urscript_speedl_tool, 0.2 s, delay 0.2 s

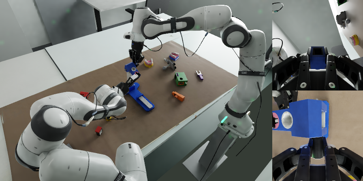R -7 655 902, -12 98 -17, -60 7 80, 22. L 12 674 810, 67 -12 74, -25 89 37, 32. Camera 868, 0 70 71, 100 0 0

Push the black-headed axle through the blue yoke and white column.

speedl(in_tool([0.002, 0.000, 0.000, 0.00, 0.00, 0.00]), a=5) # right
rq_move(254) # right
speedl(in_tool([0.000, 0.000, 0.000, 0.00, 0.00, 0.00]), a=5) # left
rq_move(255) # left
